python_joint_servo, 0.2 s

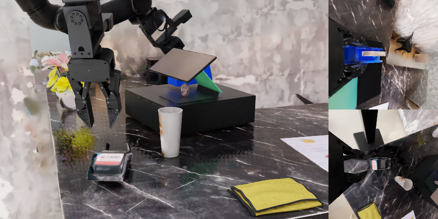R joints -58 -73 77 -144 -61 66 4, 264 -172 167, 11 29 -95, 95 -32 1, 39. L joints -37 14 12 -76 8 69 4, 636 436 153, 60 19 -78, 30 -95 0, 64. Camera 225 -1017 416, 20 94 -26, 98 -21 -1
right.servo_j([-1.007, -1.276, 1.339, -2.508, -1.069, 1.146, 0.074])
right.gripper.move(0.039)
left.servo_j([-0.645, 0.238, 0.216, -1.334, 0.136, 1.211, 0.065])
left.gripper.move(0.064)

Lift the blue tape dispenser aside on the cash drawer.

right.gripper.move(0.040)
left.servo_j([-0.658, 0.239, 0.211, -1.282, 0.133, 1.177, 0.062])
left.gripper.move(0.022)
